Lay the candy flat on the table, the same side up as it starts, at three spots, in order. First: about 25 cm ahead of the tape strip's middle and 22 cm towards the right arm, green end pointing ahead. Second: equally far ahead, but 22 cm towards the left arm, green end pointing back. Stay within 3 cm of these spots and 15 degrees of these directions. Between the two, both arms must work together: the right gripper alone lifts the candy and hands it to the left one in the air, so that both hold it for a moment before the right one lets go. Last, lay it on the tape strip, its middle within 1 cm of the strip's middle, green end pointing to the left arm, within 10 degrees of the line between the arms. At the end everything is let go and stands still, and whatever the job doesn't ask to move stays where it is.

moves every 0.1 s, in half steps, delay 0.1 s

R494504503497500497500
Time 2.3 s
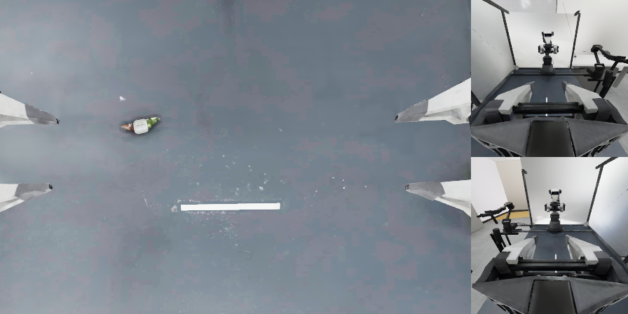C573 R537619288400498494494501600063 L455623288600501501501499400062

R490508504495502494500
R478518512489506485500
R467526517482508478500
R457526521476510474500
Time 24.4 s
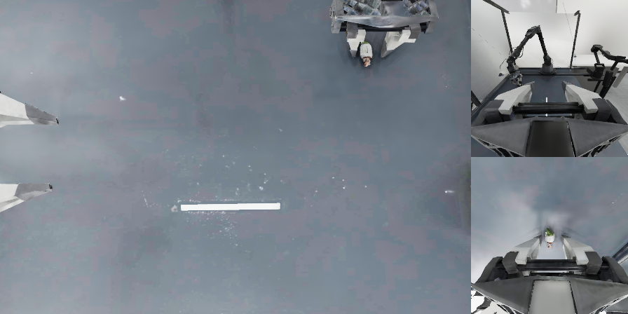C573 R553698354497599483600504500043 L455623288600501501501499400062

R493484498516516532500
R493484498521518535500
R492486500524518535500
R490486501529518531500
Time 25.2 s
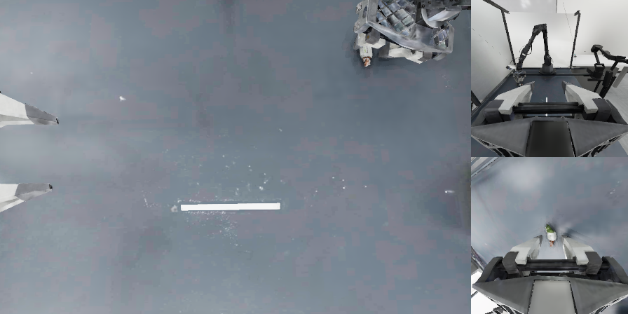C573 R552695355464592516592538488043 L455623288600501501501499400062

R492498494542508502500
R488500492535500503500
R490500493527498497500
R497502491513500491500
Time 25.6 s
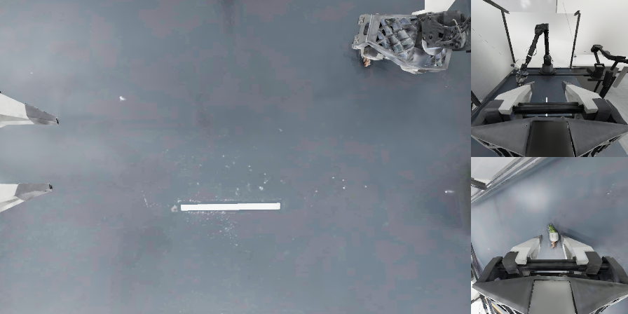C573 R551695355462584539590543494043 L455623288600501501501499400062

R499504493517506486500
R500506492525510483500
R499506490532508479500
R499506490532504476500
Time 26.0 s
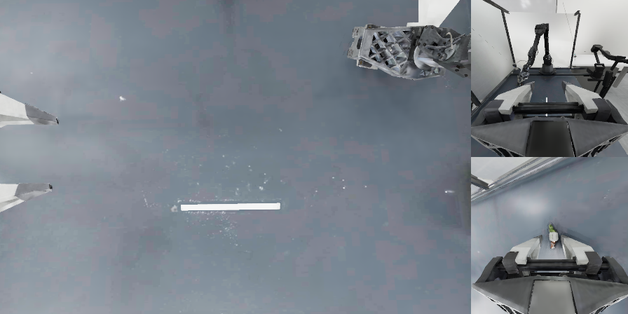C573 R551695355470581551593536499043 L455623288600501501501499400062

R497504491531502471500
R499506493531502469500
R496506496528504468500
R497508497524506470500
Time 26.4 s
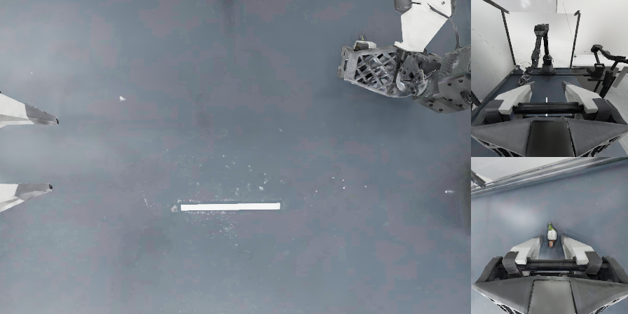C573 R552696354485573566598518503043 L455623288600501501501499400062

R496506496521506472500
R497504497515506481500
R496504496510504488500
R494502497506502495500
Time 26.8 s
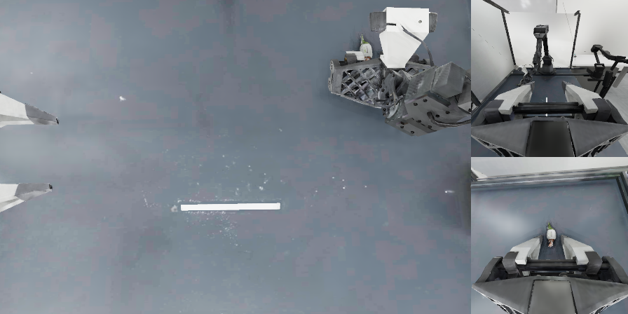C573 R552697354498566575600502501043 L455623288600501501501499400062

R492502497
R492502497
R493502498
R492502497
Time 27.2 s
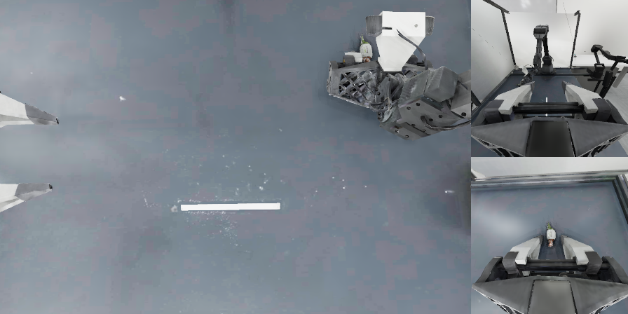C573 R552697354500564576600500500043 L455623288600501501501499400062

R494502497
R492502497
R492502497
R494500497
R494496497
R493496498499500501466
R494498497499500501466
R493496498500500503478
R494498497500498503490
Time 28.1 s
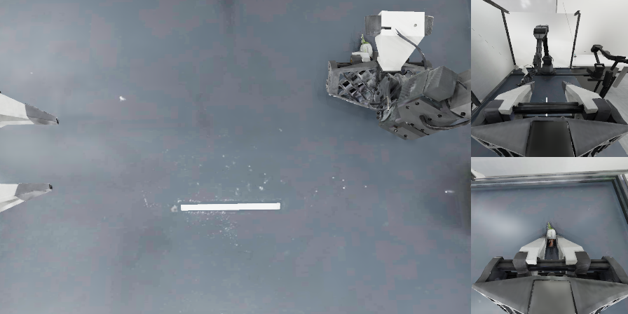C573 R552697354500565576600499500020 L455623288600501501501499400062

R494498497499498501490
R494498497499498501490
R496484498
R496472498
R497462500
R496458501
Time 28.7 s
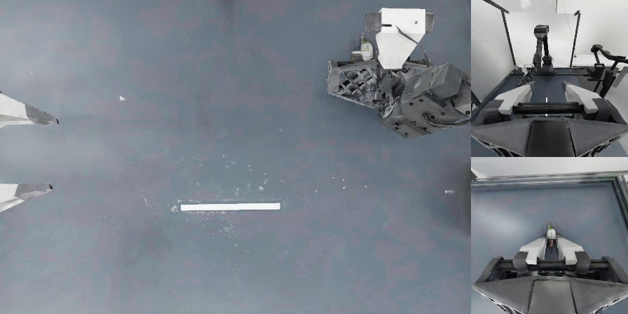C573 R552695354500566575600499501020 L455623288600501501501499400062

R497470500
R496482501
R499490501
R497492503
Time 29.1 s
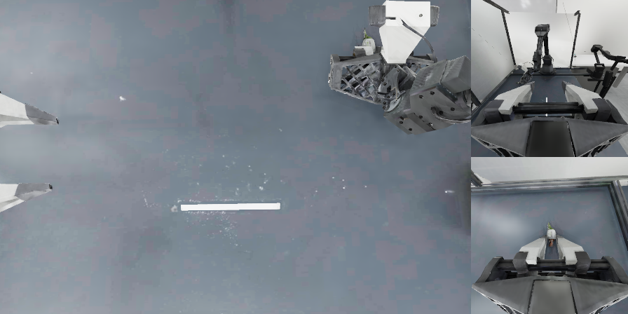C573 R552691353500566575600500500020 L455623288600501501501499400062

R496492501
R496490501
R496492501
R499496501
hold
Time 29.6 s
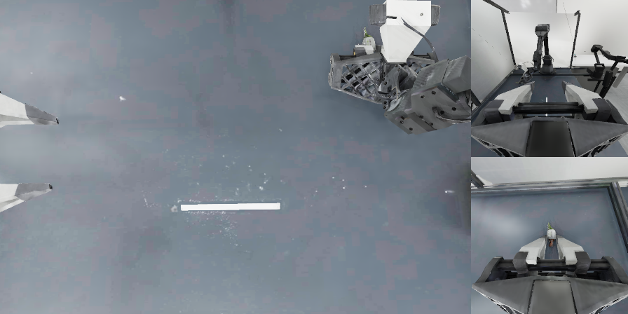C573 R552690354500565576600500500020 L455623288600501501501499400062

hold
hold
R493498498499496501490
R485496498497492503490
R472492496491484503490
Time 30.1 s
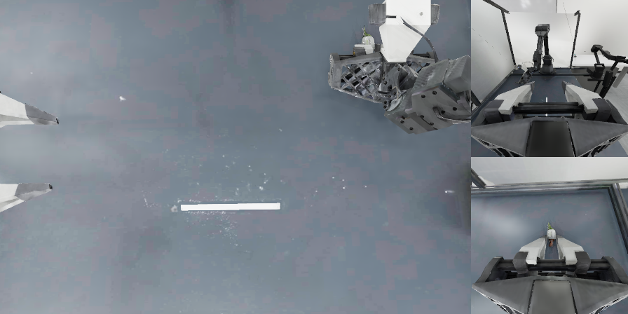C573 R551690354498565576600500502020 L455623288600501501501499400062

R461488496489476502490
R449484495486468505490
R443482498484464506490
R441482501486460505490 L505508509501498504500
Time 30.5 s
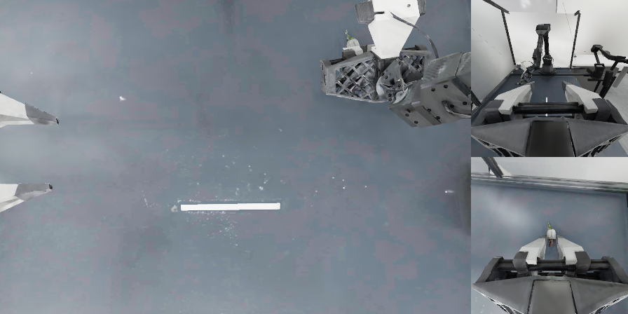C573 R544688351485570569598501520020 L455623288600501501501499400062

R441482501488460505490 L511516517503494506500
R442482502491462505490 L521532538504488513500
R443482501494464505490 L529546552505484517500
R456484503494474505490 L526538549504486516500
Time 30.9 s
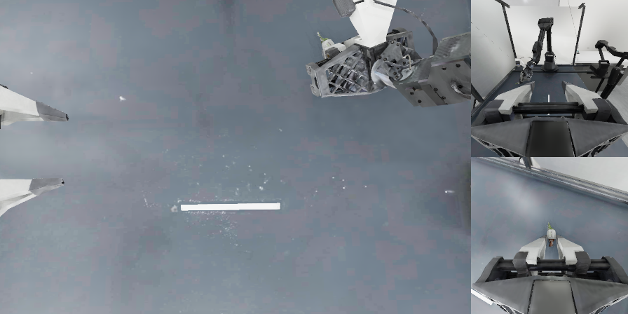C573 R534686350468575559590504544020 L457627292600507505505500400062

R462484503496478504490 L526532549505486514500
R463486504496476504490 L531536551504488516500
R459484506497476506490 L535542558504486519500
R471488507497486506490 L524526543502490511500
